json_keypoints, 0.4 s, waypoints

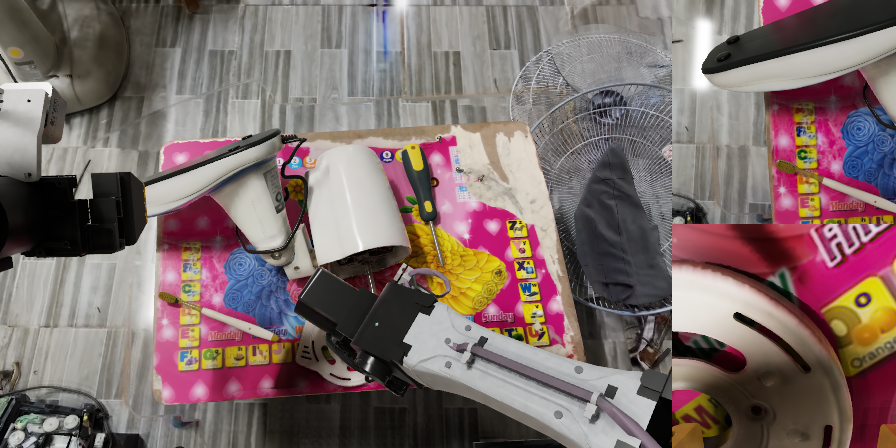R 159 -8 28, 1 1 -100, -59 -81 -1, 58. L 277 280 308, 46 -2 -89, -2 -100 1, 94. Camera 97 46 739, 33 -1 -94, -4 -100 0
{"right": {"points": [157.9, -9.0, 147.7, 182.1, 23.6, 28.2, 136.2, -39.9, 27.3]}, "left": {"points": [222.1, 282.3, 414.5, 276.0, 223.3, 308.5, 277.9, 337.3, 307.2]}}

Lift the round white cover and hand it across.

{"right": {"points": [159.3, -7.1, 134.7, 181.0, 23.3, 14.1, 135.5, -40.8, 15.3]}, "left": {"points": [222.1, 282.4, 414.6, 276.1, 223.3, 308.6, 278.0, 337.3, 307.4]}}
